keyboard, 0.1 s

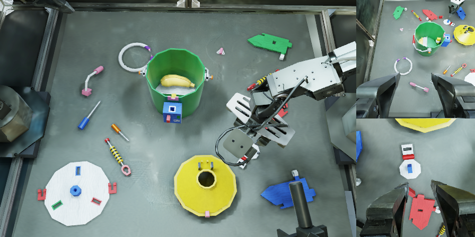R 167 749 317, -6 100 -4, -77 -2 63, 32. L -229 528 544, 64 77 -2, -2 0 -100, 57. Camera 836, -1 90 44, 100 1 0

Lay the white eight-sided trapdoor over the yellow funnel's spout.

R> f4 s1 x1
